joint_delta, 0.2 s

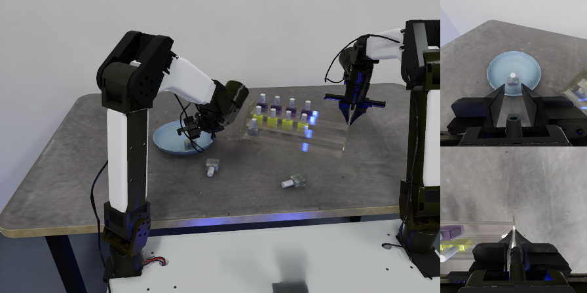R joints 1 111 91 -58 5 27, 417 -314 79, 17 -8 -98, -46 -89 0, 4. L joints -40 101 63 -21 -47 -52, 384 150 95, 71 35 -61, 44 -90 0, 34. Camera -478 156 581, 84 -7 -53, -9 -100 -1

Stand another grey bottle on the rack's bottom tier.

R500500500500500500496 L524521497545511528501
